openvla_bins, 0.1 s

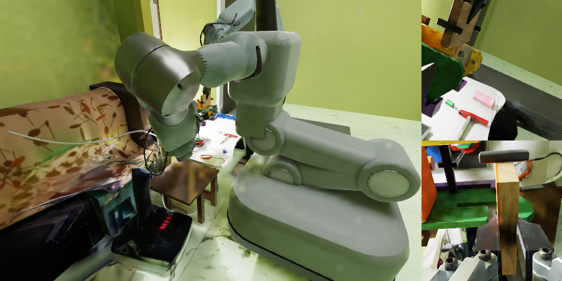R -25 -217 1010, -14 96 23, 85 24 -47, 12. L -18 -142 888, 30 -51 81, 87 -20 -45, 101. Camera 567, -1 -89 -46

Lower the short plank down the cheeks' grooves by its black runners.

128 128 129 128 128 128 0 125 124 136 127 125 123 255
